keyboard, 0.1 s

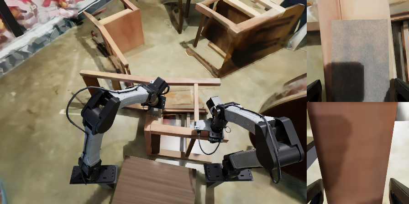R 284 853 357, 1 100 -2, 14 2 99, 71. L -9 833 546, 9 90 42, 98 0 -20, 79. Camera 1202, -2 83 55, 100 2 0

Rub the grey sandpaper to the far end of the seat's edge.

R> x27 L> a1 f2 s1 x1
